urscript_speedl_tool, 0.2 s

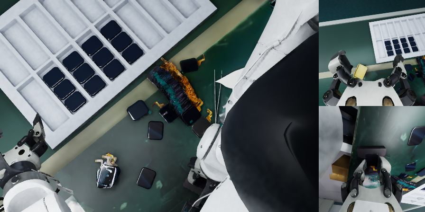R 104 1032 50, -9 98 -15, -89 -1 46, 32. L -295 849 125, -45 56 69, 84 1 54, 120. Camera 1068, 0 98 21, 100 0 0

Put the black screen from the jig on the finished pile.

speedl(in_tool([0.002, -0.005, 0.000, 0.03, -0.01, 0.02]), a=5) # right
rq_move(211) # right
speedl(in_tool([0.000, 0.000, 0.000, 0.00, 0.00, 0.00]), a=5) # left
rq_move(0) # left
